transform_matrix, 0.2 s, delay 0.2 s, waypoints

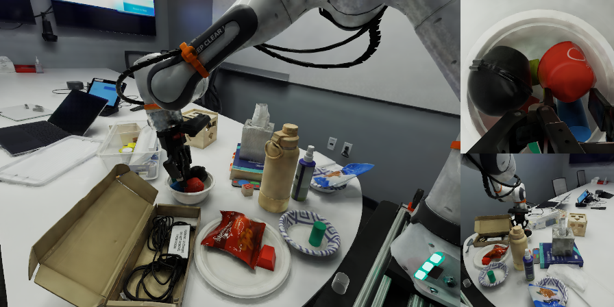R 557 231 71, -27 -14 -95, -59 81 4, 38. Camera 81 547 444, 62 -65 -44, -69 -72 8
matrix: -0.763 -0.589 -0.268 0.557 -0.573 0.807 -0.143 0.231 0.300 0.045 -0.953 0.071; gripper: 0.038

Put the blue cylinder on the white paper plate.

matrix: -0.769 -0.590 -0.247 0.562 -0.581 0.806 -0.116 0.241 0.267 0.054 -0.962 0.074; gripper: 0.039
